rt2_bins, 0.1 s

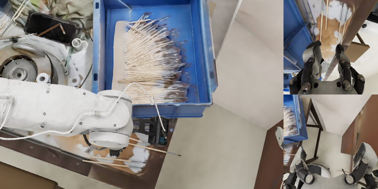R 455 -249 290, 79 11 -60, 14 -99 1, 120. L 348 144 108, 5 2 -100, -97 -25 -6, 32. Camera 179 22 1008, 32 11 -94, 33 -95 0

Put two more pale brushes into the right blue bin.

0 128 128 128 128 128 128 0 122 128 119 126 130 126 187
